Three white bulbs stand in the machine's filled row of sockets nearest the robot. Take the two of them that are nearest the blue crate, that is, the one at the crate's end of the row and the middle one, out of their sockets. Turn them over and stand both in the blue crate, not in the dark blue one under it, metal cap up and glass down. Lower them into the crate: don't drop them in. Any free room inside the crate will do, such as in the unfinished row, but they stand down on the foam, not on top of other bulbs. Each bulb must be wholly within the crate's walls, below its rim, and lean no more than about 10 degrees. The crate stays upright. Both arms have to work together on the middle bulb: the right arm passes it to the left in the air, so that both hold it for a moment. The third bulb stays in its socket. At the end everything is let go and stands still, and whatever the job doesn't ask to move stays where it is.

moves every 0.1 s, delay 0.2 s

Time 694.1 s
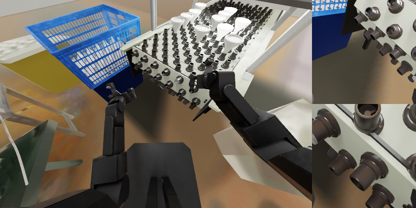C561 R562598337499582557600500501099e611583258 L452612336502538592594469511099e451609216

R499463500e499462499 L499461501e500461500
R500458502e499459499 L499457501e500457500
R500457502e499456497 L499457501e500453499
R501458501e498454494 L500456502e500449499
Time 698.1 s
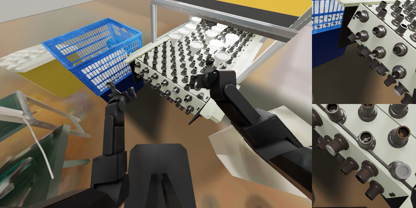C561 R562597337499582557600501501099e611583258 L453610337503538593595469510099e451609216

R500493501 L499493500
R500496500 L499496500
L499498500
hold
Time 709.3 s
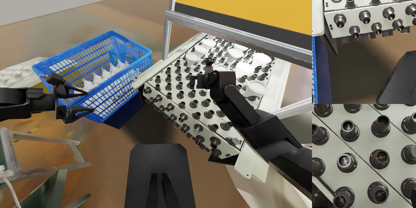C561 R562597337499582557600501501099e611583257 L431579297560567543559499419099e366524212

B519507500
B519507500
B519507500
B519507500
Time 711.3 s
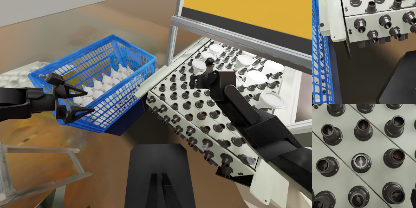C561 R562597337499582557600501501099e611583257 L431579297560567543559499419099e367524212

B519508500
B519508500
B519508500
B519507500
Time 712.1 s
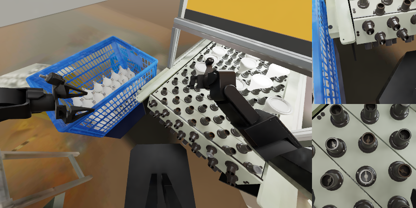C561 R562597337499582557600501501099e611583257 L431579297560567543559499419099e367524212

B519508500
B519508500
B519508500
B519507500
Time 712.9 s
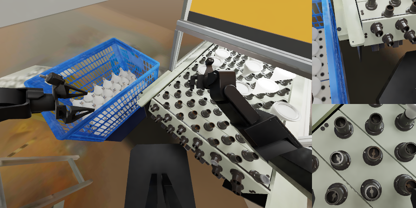C561 R562597337499582557600501501099e611583257 L431579297560567543559499419099e367524212

B519508500
B519508500
B519508500
B519507500
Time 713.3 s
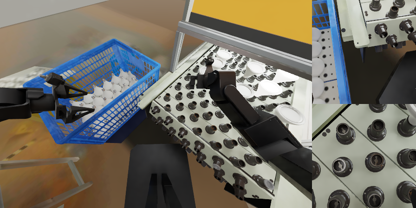C561 R562597337499582557600501501099e611583257 L431579297560567543559499419099e367524212

B519507500
B518507500
B518507500
B519508500
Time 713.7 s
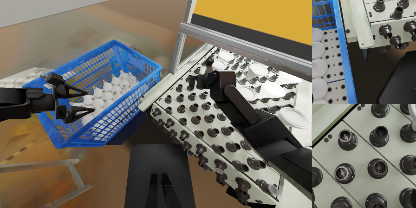C561 R562597337499582557600501501099e611583257 L431579297560567543559499419099e367524212

B519508500
B519508500
B519508500
B519507500
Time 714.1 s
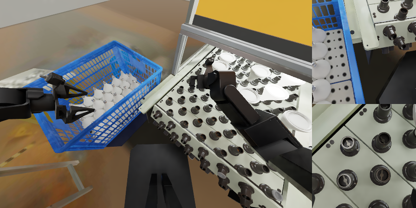C561 R562597337499582557600501501099e611583257 L431579297560567543559499419099e367524212

B519507500
B519507500
B519507500
B519507500
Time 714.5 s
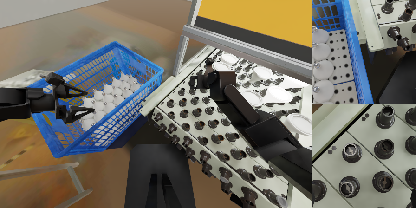C561 R562597337499582557600501501099e611583257 L431579297560567543559499419099e367524212

B519507500
B519508500
B519508500
B519508500
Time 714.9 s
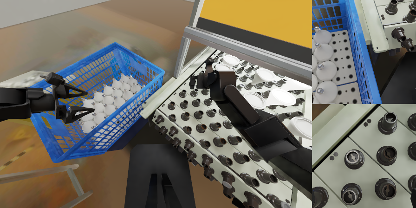C561 R562597337499582557600501501099e611583257 L431579297560567543559499419099e366524212

B519508500
B519507500
B519507500
B519507500
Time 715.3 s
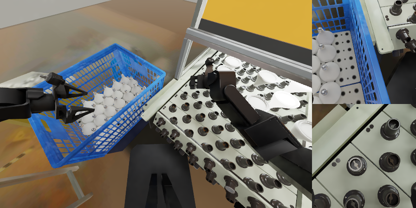C561 R562597337499582557600501501099e611583257 L431579297560567543559499419099e367524212

B519507500
B519508500
B519508500
B519508500
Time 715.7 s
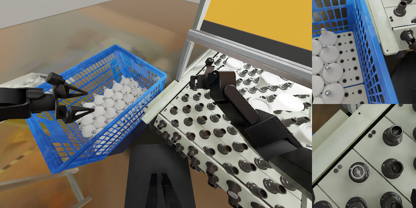C561 R562597337499582557600501501099e611583257 L431579297560567543559499419099e367524212

B519507500
B519507500
B519507500
B519507500
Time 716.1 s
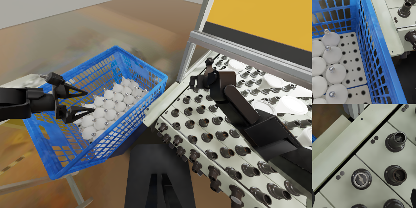C561 R562597337499582557600501501099e611583257 L431579297560567543559499419099e367524212

B519508500
B519508500
B519508500
B519507500
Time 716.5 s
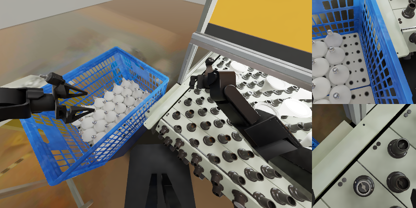C561 R562597337499582557600501501099e611583257 L431579297560567543559499419099e367524212

B514506500
B510504500
B505502500
hold
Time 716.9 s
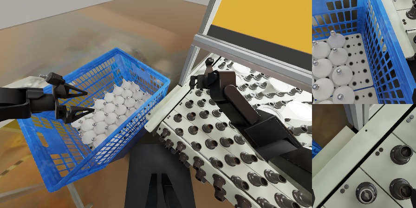C561 R562597337499582557600501501099e611583257 L431579297560567543559499419099e367524212

hold
hold
R503501497503502499500
R506504494505505498500
R512515481509510496493
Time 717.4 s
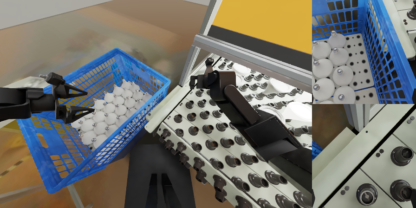C561 R563597338501580559600499500099e611584255 L431579297560567543559499419099e367524212

R515519474514514494493e499514465
R515527465515516494490e493518456
R516527465517516492494
R517530463517517493490
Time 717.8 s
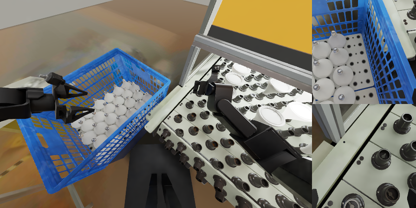C561 R572602331523563574597493476089e609590244 L431579297560567543559499419099e367524212

R518532463517518493494
R521532466515519493492
R521531468513518494495
R519524475510515495493
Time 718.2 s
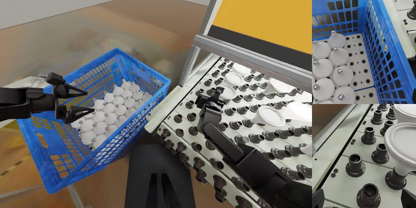C561 R579609318547534581587496451077e600598226 L431579297560567543559499419099e367524212

R517521478507513496500
R512514485505509497500e474507477
R508512488502506498500e480504482
R505507493501503499500
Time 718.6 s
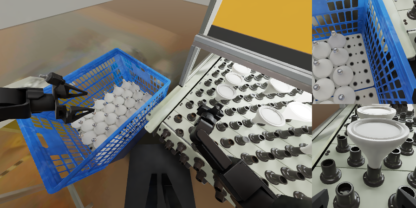C561 R586616311563518576577500436070e590602215 L431579297560567543559499419099e367524212

R504505497
R503502498
R502502498
R502502498
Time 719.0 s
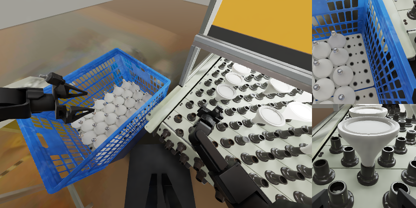C561 R587617309565516574575501434070e586604211 L431579297560567543559499419099e367524212

R502502498
R501502498
hold
hold
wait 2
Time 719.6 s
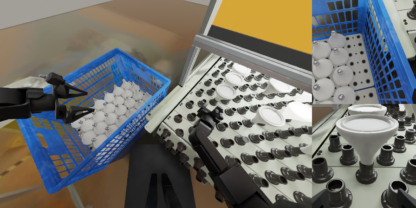C561 R587618309565517574575500434070e586603211 L431579297560567543559499419099e367524212

R506501505
R511504509
R523507522501501498500
R533510534503501497500
R540507539503501496500
R540508534502502496500
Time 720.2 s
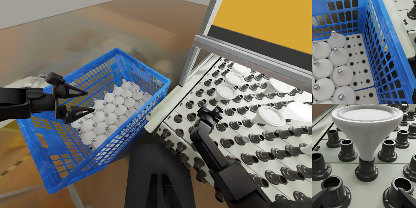C561 R592623316564517575576502435070e587603214 L431579297560567543559499419099e367524212

R531508527501501497500
R524507523
R521503522
R522501523
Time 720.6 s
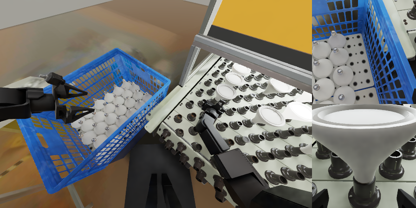C561 R603628325565515575575501434070e590603222 L431579297560567543559499419099e367524212

R522499523
R524499522501501498500
R500500500500500500500 B500500500
R500500500500500500500
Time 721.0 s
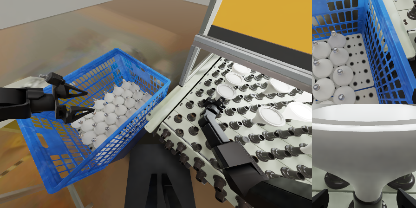C561 R608630333563514576577502436070e591602228 L431579297560567543559499419099e367524212

R495499499
hold
R498498500
R498498500
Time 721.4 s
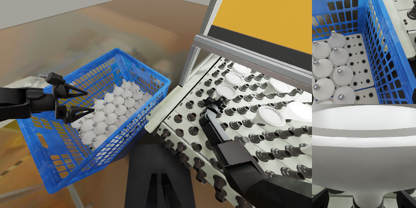C561 R609630334564514576576502435070e592602229 L431579297560567543559499419099e367524212

R501494500500500499500
R505491500500502497500
R509494505500502497500
R513497511
R515497513
R518498513
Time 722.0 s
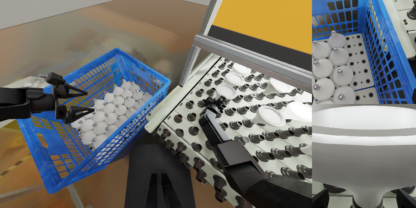C561 R609630334564513575576501435070e592602230 L431579297560567543559499419099e367524212

R511498508
R508497504
R504497503
R505497503
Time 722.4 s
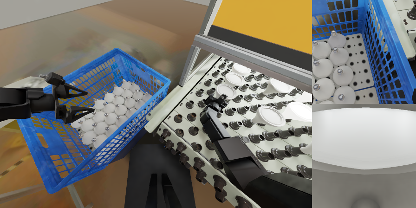C561 R613630337565513575575500434070e593602232 L431579297560567543559499419099e367524212

R505497503
R504497503
R504497503
R502497502
R501496502
R500497502
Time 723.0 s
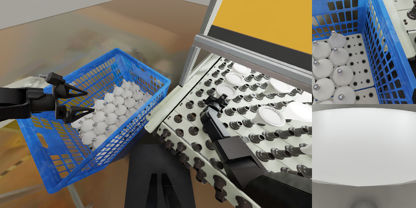C561 R614630337566513574575499434070e593601233 L431579297560567543559499419099e367524212

R500496502
R500497501
R500498500
hold
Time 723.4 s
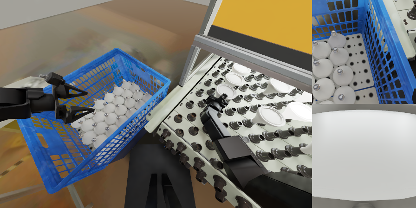C561 R614630338566513574575500434070e593601233 L431579297560567543559499419099e367524212

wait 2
R499499500500499500460
R499499500500499500460
R500500499500500500460
R500500499500500500460
